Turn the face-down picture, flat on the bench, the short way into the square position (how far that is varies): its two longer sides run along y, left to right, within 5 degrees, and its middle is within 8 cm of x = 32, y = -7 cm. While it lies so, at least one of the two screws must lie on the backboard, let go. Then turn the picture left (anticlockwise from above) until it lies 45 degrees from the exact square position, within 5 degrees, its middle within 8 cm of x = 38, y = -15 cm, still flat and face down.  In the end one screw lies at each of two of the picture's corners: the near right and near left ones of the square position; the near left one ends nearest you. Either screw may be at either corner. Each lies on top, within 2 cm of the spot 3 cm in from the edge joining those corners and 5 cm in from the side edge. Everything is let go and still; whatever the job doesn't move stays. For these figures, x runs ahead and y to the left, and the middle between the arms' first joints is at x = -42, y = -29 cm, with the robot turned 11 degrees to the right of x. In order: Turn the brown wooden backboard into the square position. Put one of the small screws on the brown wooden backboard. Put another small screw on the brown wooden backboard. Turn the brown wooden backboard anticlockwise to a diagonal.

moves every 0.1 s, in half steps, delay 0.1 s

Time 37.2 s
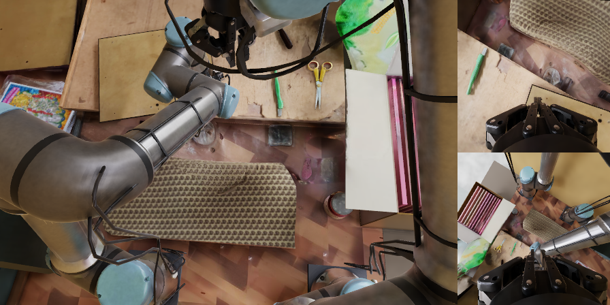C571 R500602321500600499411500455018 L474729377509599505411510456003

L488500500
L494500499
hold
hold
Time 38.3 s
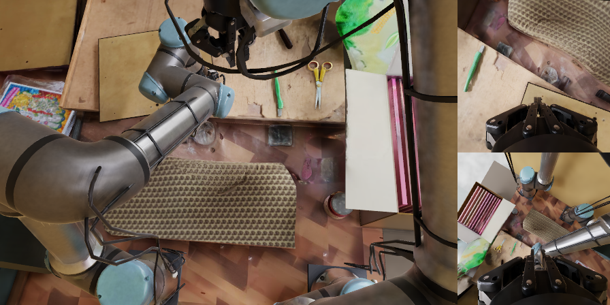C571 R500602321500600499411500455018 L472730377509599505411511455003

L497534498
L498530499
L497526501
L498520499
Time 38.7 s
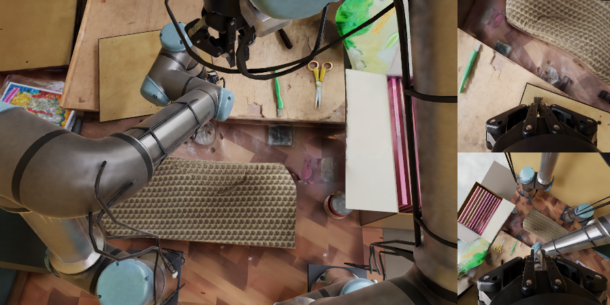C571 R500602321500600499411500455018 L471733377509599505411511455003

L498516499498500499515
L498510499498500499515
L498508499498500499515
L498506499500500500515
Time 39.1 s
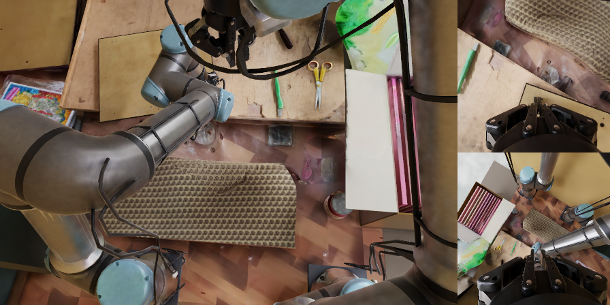C571 R500602321500600499411500455018 L471735377510599505411511455005

L500506500500500500512
L500504500
hold
hold
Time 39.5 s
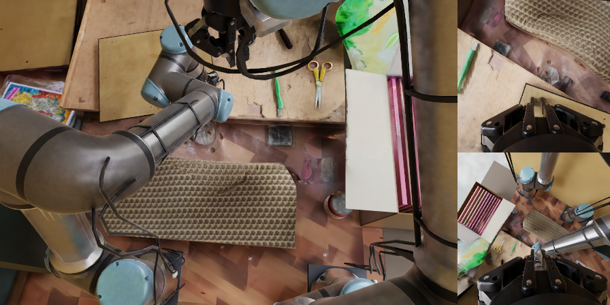C571 R500602321500600499411500455018 L471735377510599505411511455018

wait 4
L500488500
L500476500
L500464500
L501452503
L501448503
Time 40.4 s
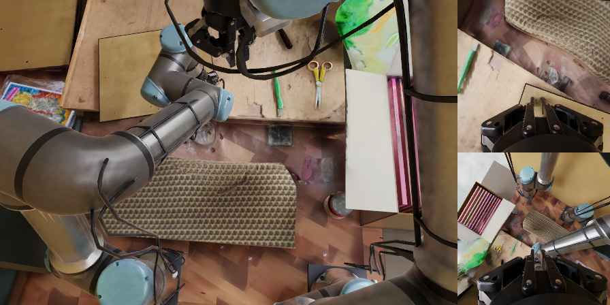C571 R500602321500600499411500455018 L471734376510599504411511455018

L501458503
L501470503
L501480503
L502488501
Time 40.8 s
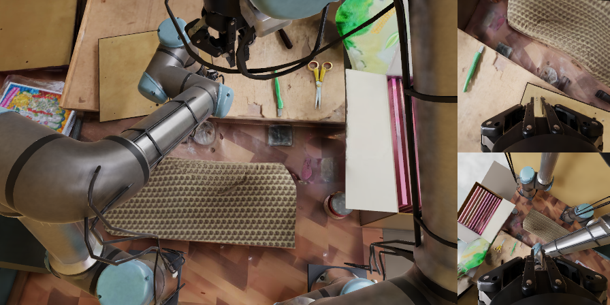C571 R500602321500600499411500455018 L471729377510599504411511455018

L500492500
hold
hold
hold
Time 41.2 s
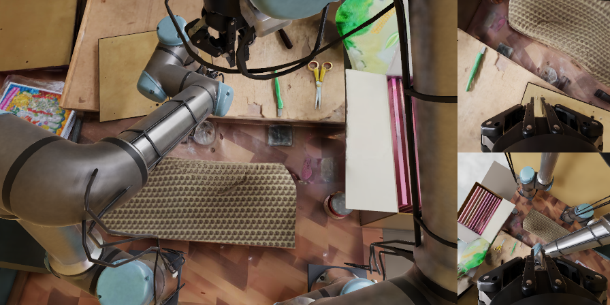C571 R500602321500600499411500455018 L471728377510599505411511455018

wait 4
L508504498499504502500
L533510487499516502500
L570516471500536504500
L615526449499558506500
L658534423499582509500
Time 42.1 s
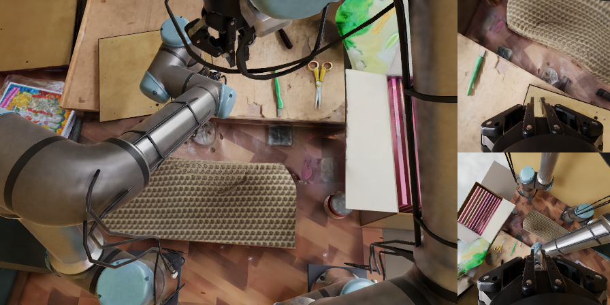C571 R500602321500600499411500455018 L475728375509599504409510461018

L695542395499604509500
L720550364498622511500
L675540386499600509500
L683544363499610509500
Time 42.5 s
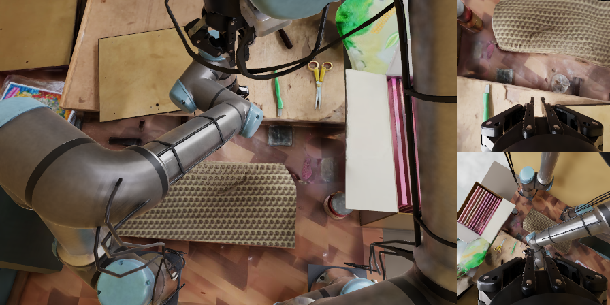C571 R500602321500600499411500455018 L496733364507600501400507499018

L687546340498620511500
L648538368499596509500
L657542341499610509500
L658546319498620511500
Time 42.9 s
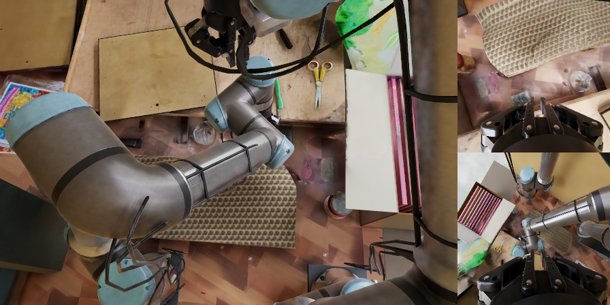C571 R500602321500600499411500455018 L518738347503600498410503543018

L663550290498634511500
L627540329499608509500
L616540320498610508500
L602538319498608508500
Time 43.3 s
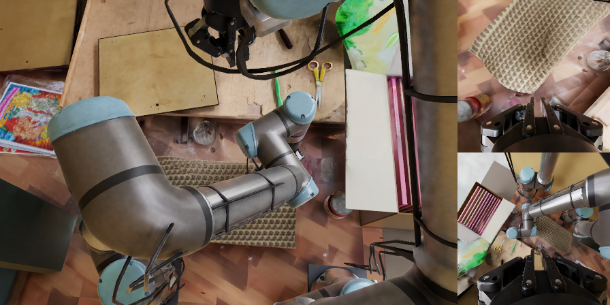C571 R500602321500600499411500455018 L536743325498600498442501581018

L593538316497610510500
L580536322497604510500
L564530345498590508500
L545522383499566506500
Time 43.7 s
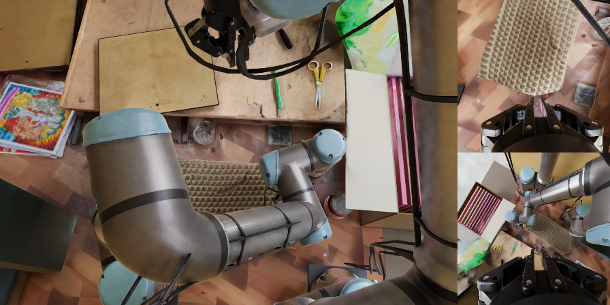C571 R500602321500600499411500455018 L547748304494600499482500598018

L528514424500544504500
L514508455501524503500
L507506476501512503500
L504504489500506500500
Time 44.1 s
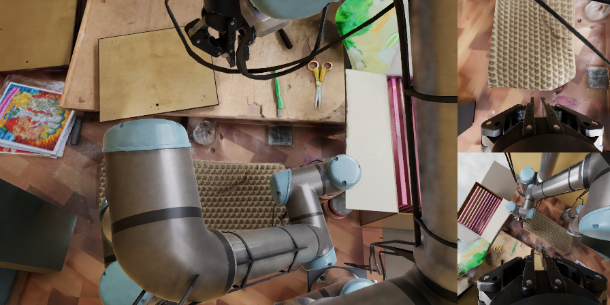C571 R500602321500600499411500455018 L551750293491600500504501600018

L501502494
hold
hold
hold
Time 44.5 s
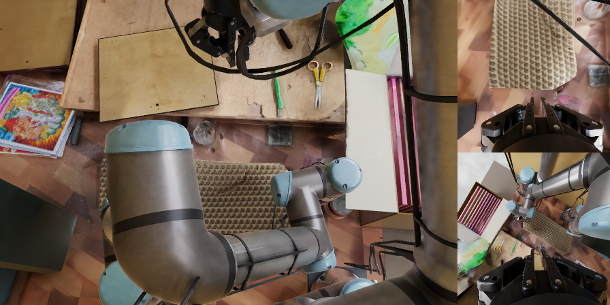C571 R500602321500600499411499455018 L552750292491600500506500600018

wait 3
L500512500
L501524498
L502536497
L500544496
L501546494
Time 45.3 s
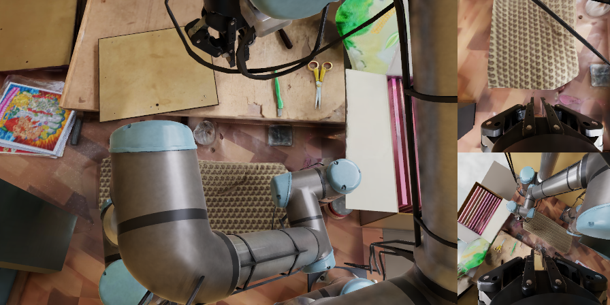C571 R500602321500600499411499455018 L552752292492600500506501600018

L500548493
L500546493
L499544495
L500542496
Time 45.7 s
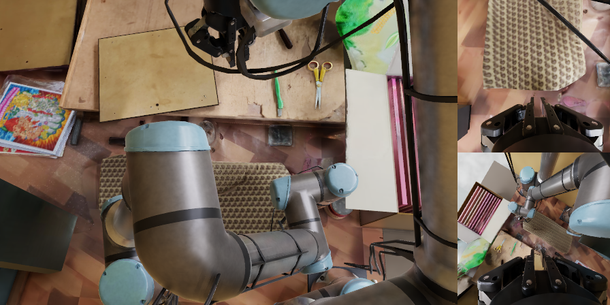C571 R500602321500600499411499455018 L552758291492600500506501600018

L500540496
L500538496
L500534496
L500532496
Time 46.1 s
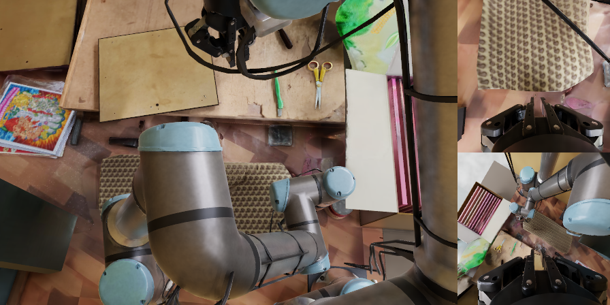C571 R500602321500600499411499455018 L552762290492600500506501600018

L500528496
L499526497
L499524497
L499520497
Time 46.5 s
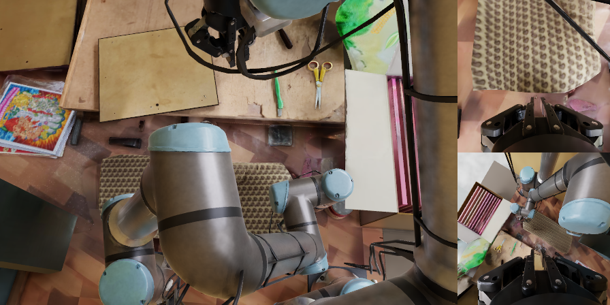C571 R500602321500600499411499455018 L552766290491600500506501600018

L502518497
L502516497
L502514497
L502514497
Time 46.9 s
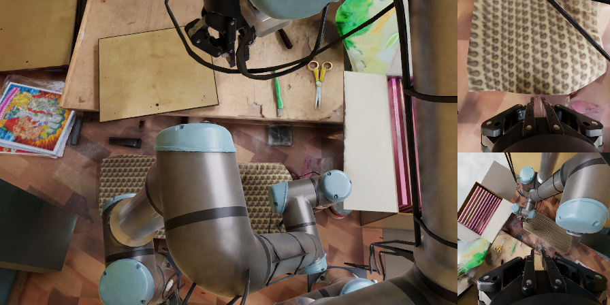C571 R500602321500600499411499455018 L552768290491600500506501600018

L502512497
L504510498
L504508498
L504508498
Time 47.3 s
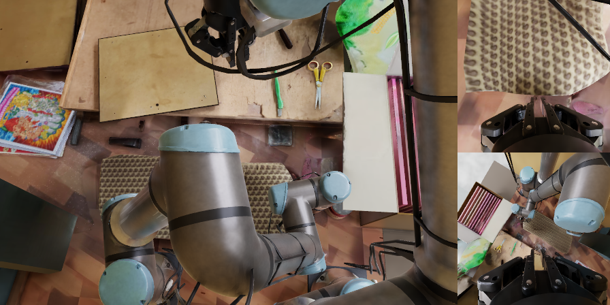C571 R500602321500600499411499455018 L552770290491600500506501600018

L504508498
L503508499
L503506499
L503506499
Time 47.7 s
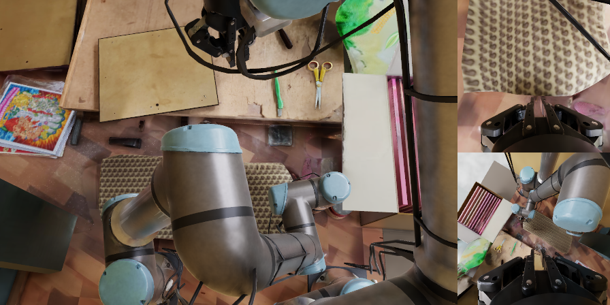C571 R500602321500600499411499455018 L552770290491600500506501600018

L503506499
L503506499
L503506499
L503506499
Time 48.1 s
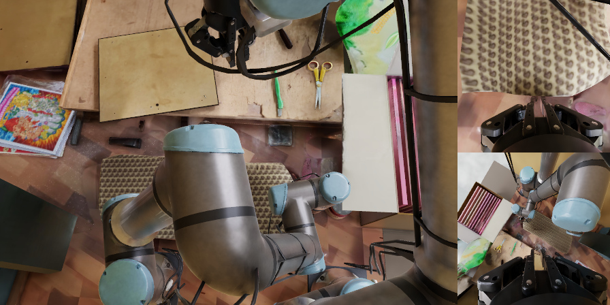C571 R500602321500600499411499455018 L552771290491600500506501600018

L503506499
L503508499
L503506499
L503504499
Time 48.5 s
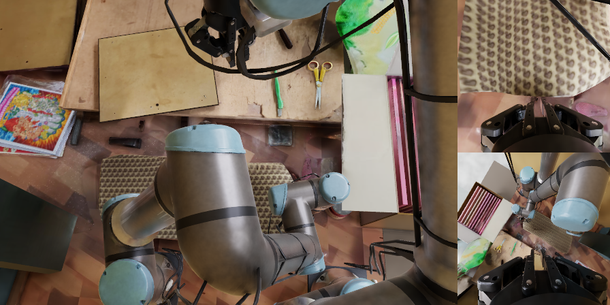C571 R500602321500600499411499455018 L552772290491600500506501600018

hold
hold
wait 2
L503500499500500500482
L503500499500500500482
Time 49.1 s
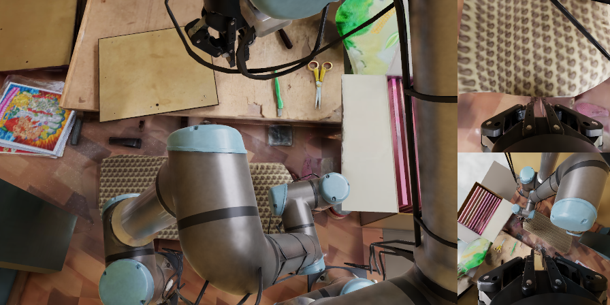C571 R500602321500600499411499455018 L552772289491600500506501600018

L503500499500500500482
hold
L503498499500500500488
hold
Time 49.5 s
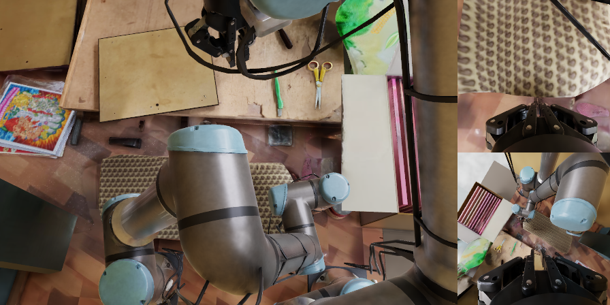C571 R500602321500600499411499455018 L552773289491600500506501600004

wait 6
L503486499
L503474499
L503468499
L504458500
L504454500
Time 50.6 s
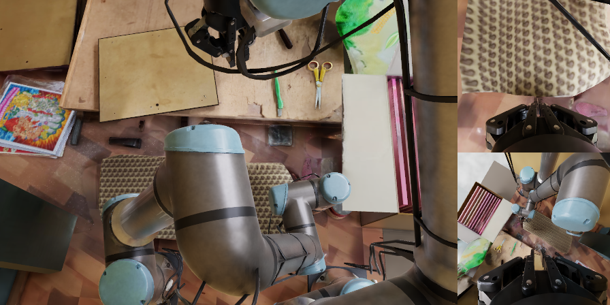C571 R500602321500600499411500455018 L551771289491600500506501600004

L504450500
L504448500
L503448502
L502458501
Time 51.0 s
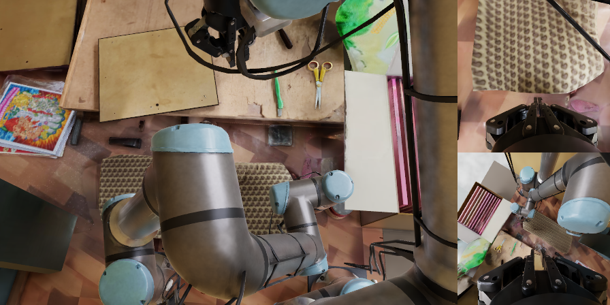C571 R500602321500600499411500455018 L552766289491600500506501600004

L496460502500496500497
L491460504500492500497
L486458504500488500497
L483454506500486500497
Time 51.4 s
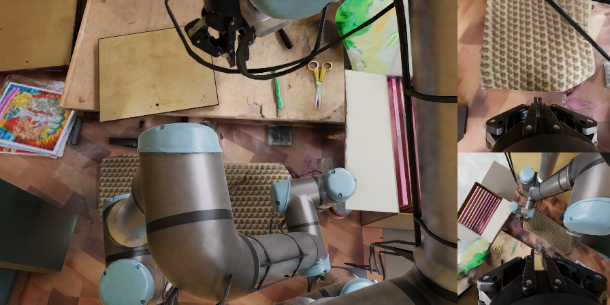C571 R500602321500600499411500455018 L552761289491600500505501600004

L479454504500484500497
L478452506500482500497
L481458505500484500497
L481458505500484500497
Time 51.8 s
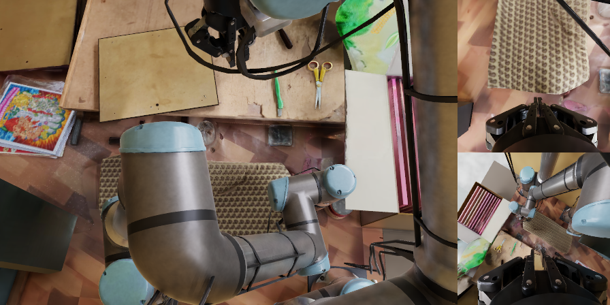C571 R500602321500600499411500455018 L550756290491600499499501600004

L481458505500484500497
L479456504500484500497
L478454506500484500497
L478454506500484500497
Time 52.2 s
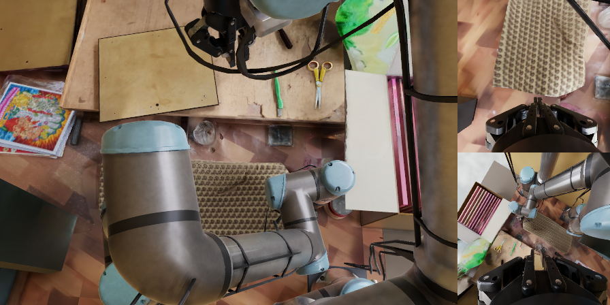C571 R500602321500600499411500455018 L548751290491600499492501600004

L478452506500482500497
L481458505500484500497
L481458505502484501497
L481458505502484501497
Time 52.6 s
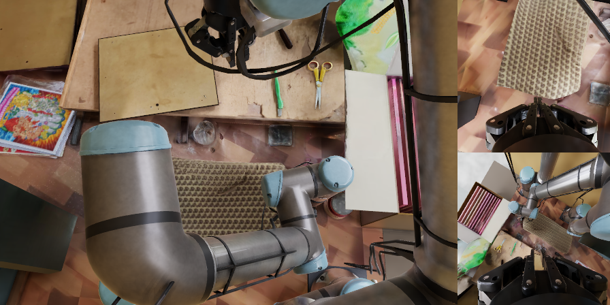C571 R500602321500600499411500455018 L546745290491600498486501599004

L478456506500484500497
L478454506500484500497
L478454506500484500497
L478454506500482500497
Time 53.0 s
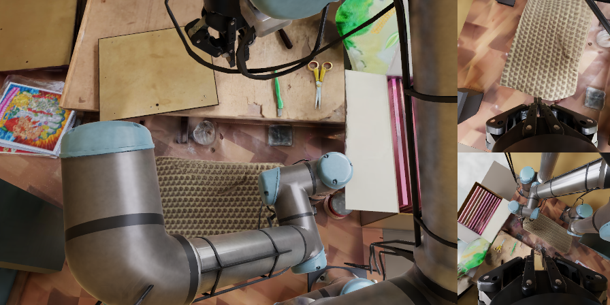C571 R500602321500600499411500455018 L544740291491600498479500598004

L481460505500484500497
L484470504500488500497
L489480503500492500497
L492488502
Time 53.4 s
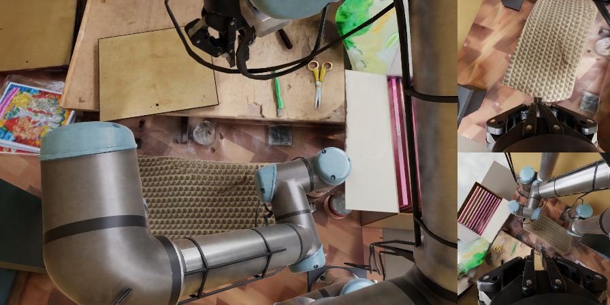C571 R500602321500600499411500455018 L542736291492600497473501596004

L495494501
L496496502
L496498502
L496498502
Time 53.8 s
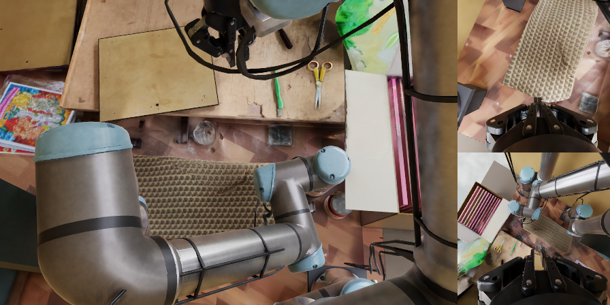C571 R500602321500600499411500455018 L541735291492600497472501596004

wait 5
L498500508
L487500530500492500497
L470498564500482500497
L446496605500468500497
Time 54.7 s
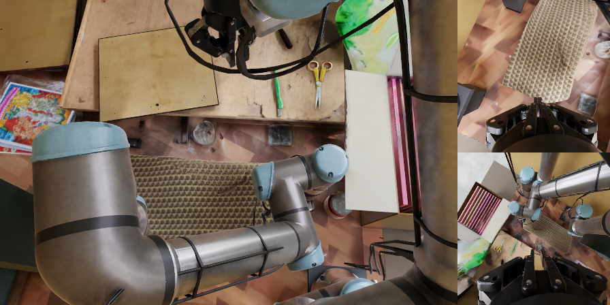C571 R500602321500600499411500455018 L540735293492600497471501596004

L418494646500454500497
L384494685500440500497
L347492712500428500497
L371494670500440500497
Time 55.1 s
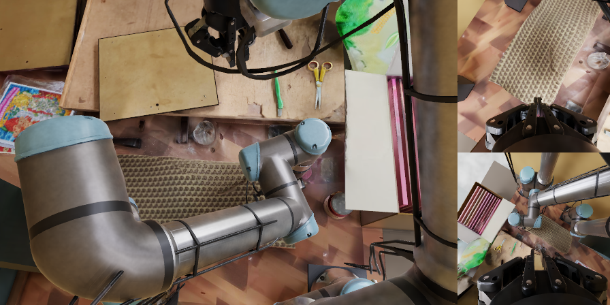C571 R500602321500600499411500455018 L531734309492600496455500589003

L340494680500434500497
L304494687500426500497
L336494648500440500497
L293494658500432500497
